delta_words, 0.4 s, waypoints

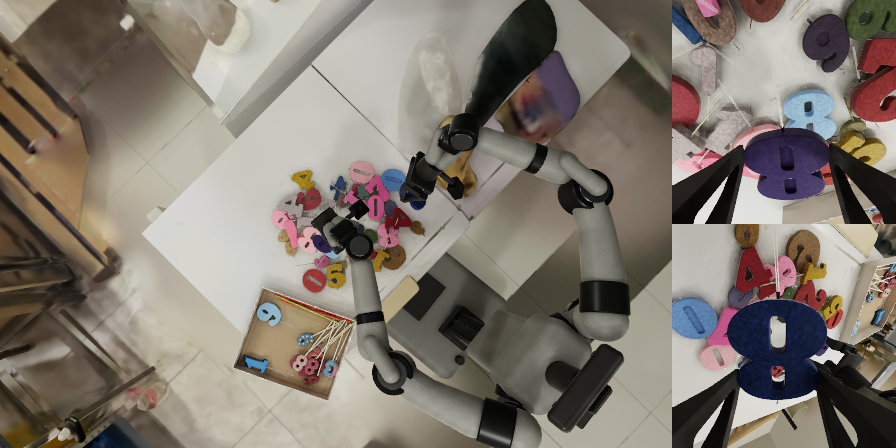R 190 1165 160, -36 85 -38, -31 -50 -81, 63. L -6 1286 51, -7 99 -8, 63 -2 -78, 68. Camera 1366, 0 100 6, 100 0 0

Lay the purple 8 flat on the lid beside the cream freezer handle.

R close 41 L right 38 up 28 near 64 tipaway 1 cw 23 tipright 2 close 41
